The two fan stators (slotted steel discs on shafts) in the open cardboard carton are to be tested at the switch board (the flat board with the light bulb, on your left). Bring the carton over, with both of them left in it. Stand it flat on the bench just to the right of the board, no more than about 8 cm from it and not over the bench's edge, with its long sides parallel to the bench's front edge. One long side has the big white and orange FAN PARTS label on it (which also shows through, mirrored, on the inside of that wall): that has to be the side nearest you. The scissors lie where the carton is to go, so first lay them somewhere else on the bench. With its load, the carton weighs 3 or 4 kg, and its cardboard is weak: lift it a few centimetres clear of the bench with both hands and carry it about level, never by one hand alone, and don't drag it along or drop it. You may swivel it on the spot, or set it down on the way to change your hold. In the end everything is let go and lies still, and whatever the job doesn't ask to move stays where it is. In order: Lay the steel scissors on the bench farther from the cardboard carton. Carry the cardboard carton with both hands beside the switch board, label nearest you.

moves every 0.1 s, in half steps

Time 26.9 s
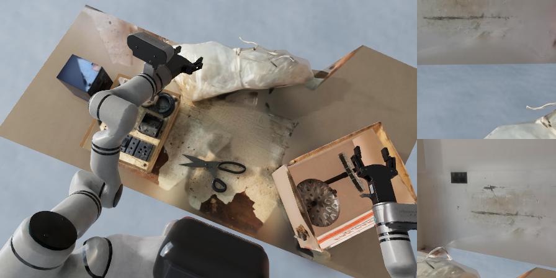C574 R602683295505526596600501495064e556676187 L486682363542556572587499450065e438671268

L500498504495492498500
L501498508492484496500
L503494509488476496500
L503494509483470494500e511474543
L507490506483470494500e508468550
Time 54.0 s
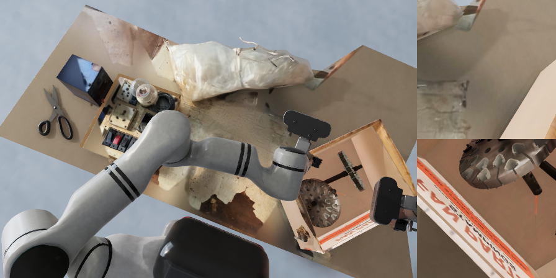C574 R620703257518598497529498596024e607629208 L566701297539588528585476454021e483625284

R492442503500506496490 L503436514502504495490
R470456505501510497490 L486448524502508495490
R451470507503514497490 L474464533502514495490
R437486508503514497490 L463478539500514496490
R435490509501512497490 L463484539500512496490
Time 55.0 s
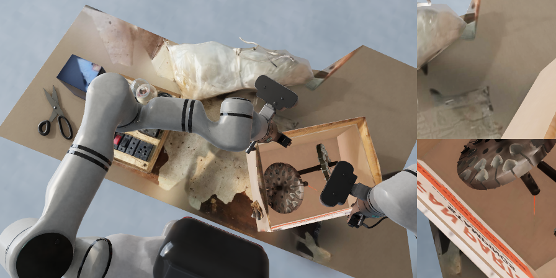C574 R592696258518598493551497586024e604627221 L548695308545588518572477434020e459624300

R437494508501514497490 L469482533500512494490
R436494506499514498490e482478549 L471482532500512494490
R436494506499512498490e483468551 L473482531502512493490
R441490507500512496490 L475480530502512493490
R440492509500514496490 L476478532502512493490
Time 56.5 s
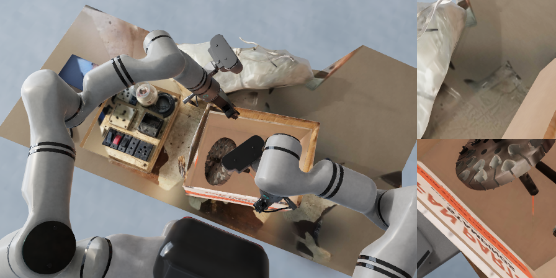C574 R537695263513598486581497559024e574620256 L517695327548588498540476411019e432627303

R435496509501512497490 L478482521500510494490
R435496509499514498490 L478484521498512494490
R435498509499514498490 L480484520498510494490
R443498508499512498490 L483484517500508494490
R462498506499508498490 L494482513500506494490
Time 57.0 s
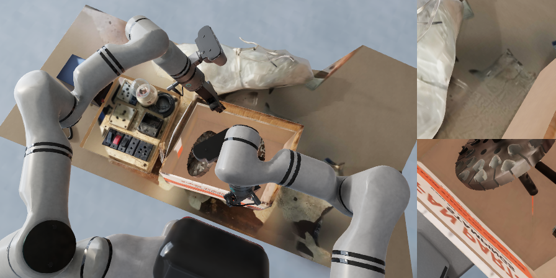C574 R522696265512598485587497550024e561620262 L508695331547588493531476408019e429626303

R475508503 L502494510500504494490
R484516502499504498490 L507500508500504494490
R487518500 L510504505500502494490
R489512500499504498490 L512500504500500494490
R496510500 L514498503500500494490
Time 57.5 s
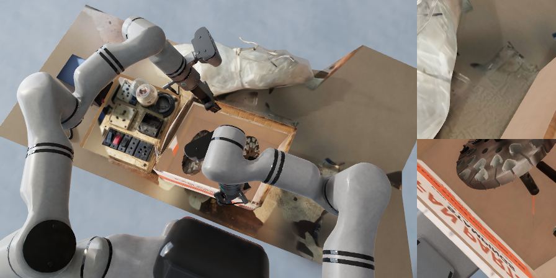C574 R517700266512598484588497547024e556623263 L505699332547588491527476407019e430628302

R500510500 L516500503500500494490
R504512499 L518500502500498494490
R504512499 L518500502500498494490
R502512499 L516500503500498494490
R502506499 L516494503502500493490
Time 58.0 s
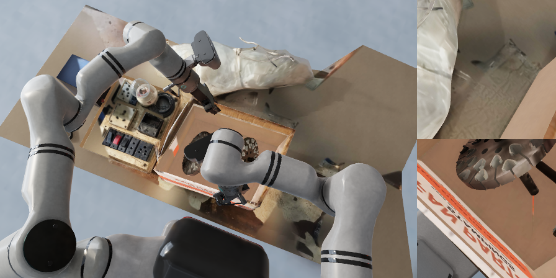C574 R516703266512598484588496547024e556624262 L505703332547587490527475407019e430630302

L516490503
R503496501 L518486504
R504496500 L518484504
R504496499 L518484502
R502496499 L518484502
R502496499 L516484503
R503496501 L516484503
R503496501 L516484503
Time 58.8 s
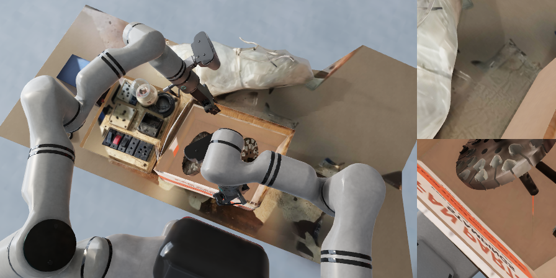C574 R516704266512598484588497547024e556625262 L505703332548587490527475407019e430630302

R500502500 L518490504
R499506498 L520496503
R497510499 L520500503
R495508498 L520500503
R496506500 L518496504
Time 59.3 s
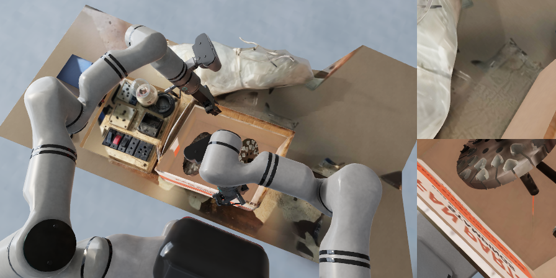C574 R516706266513598484588496547024e555626262 L506705332548587490526475407019e431631301

R497502499 L518494504
R498502501 L517492505
R498504501 L517494505
R498504501 L517494505
R498502501 L514496503
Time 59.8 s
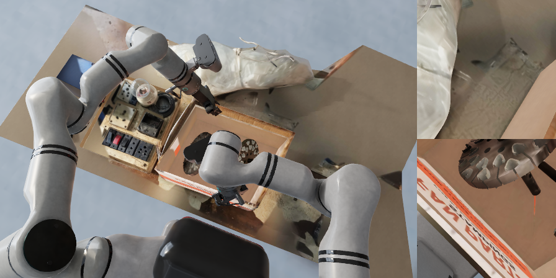C574 R516707266513598484588496547024e555626262 L506706332548587490526475407019e431632301

R500504500 L514496503
L516498503
L516496503
L515494501
L515494501
L515494501
L515494501
L515494501
L515494501
L515494501
R502500499500500500540 L515494501499498496540
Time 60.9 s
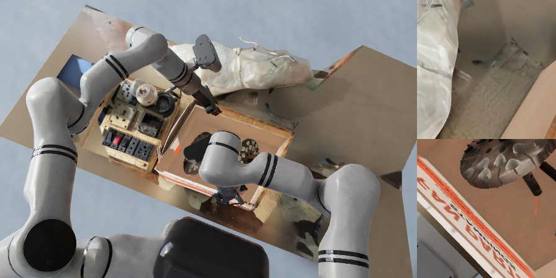C574 R516707266512598484588496547026e555626262 L506706332548587490526475407022e431632301

R502500499500500500540 L515494501499498496540
R499492498500500500536 L513486501501500497538
R496482500500500500516 L497488499501500502518
R494470502 L496476500501500502506
R494462502 L496468500
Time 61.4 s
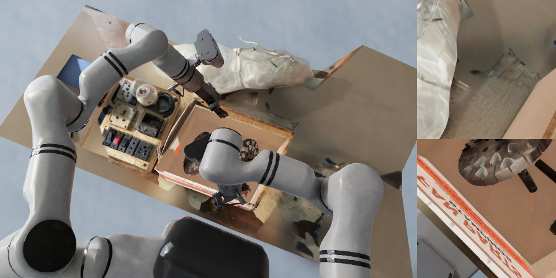C574 R516703266513598483589496546064e555624263 L509700333551586491527474407063e431630302

R496450501 L497458499
R496440501 L496450500
R497438503 L496448500
R497440503 L496448500
R496450501 L496456500
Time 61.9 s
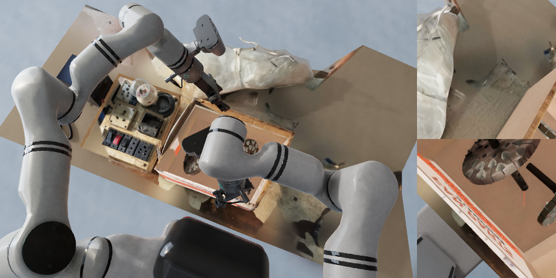C574 R516688266513598483589496546064e555616263 L509687333551586491527474407063e430623303

R496458501 L496462500
R496476501 L496482500
R494492502e500482500 L496496500
R494500502e502488499 L493506498
R494500502 L494506500
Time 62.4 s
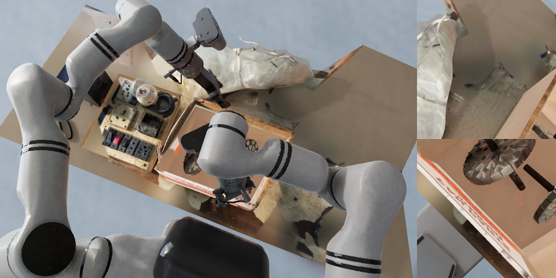C574 R516684266513598484589496546064e554612263 L509683333551586491527475407063e430621303

L496506500
R496502501 L496504500
R496502501 L495504498
R496502501 L495506498
R496502501 L496506500
R496502501 L496506500
L496506500
L495506498
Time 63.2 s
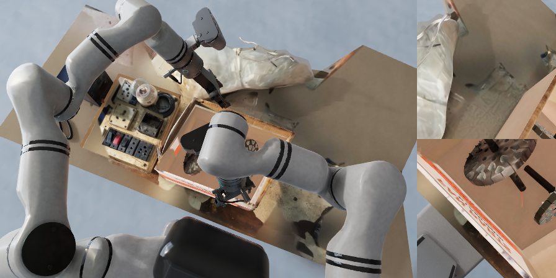C574 R516684266513598484589496546064e554612263 L509683333551586491527475407063e430621303

L495506498
L495506498
L496506500
L496506500
L496504500
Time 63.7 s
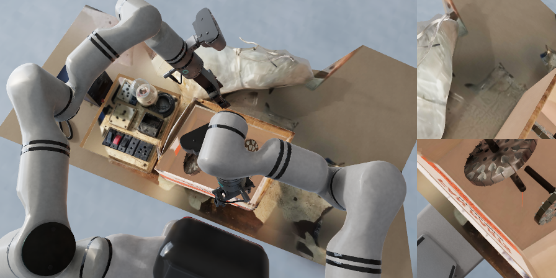C574 R516684266513598484589496546064e554612263 L509683332551586491527475407063e430621303

L496504500
L496504500
L496504500
L496504500
L496504501
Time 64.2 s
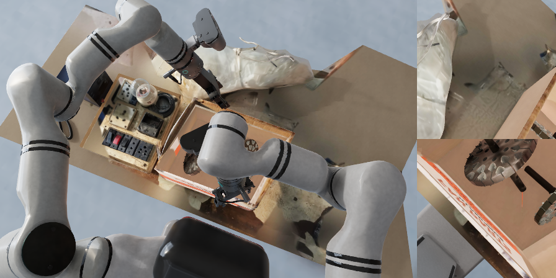C574 R516684266513598484589496546064e554612263 L509683332550586491527475407063e430621303

L498504501
hold
hold
hold
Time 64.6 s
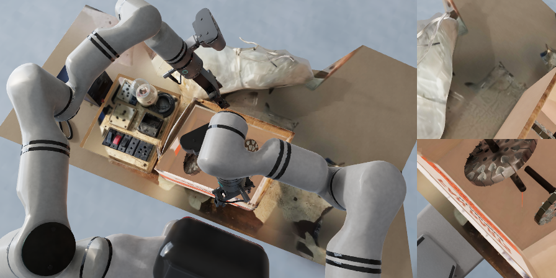C574 R516684266513598484589496546064e554612263 L509684332550586491527475407063e430621303

done
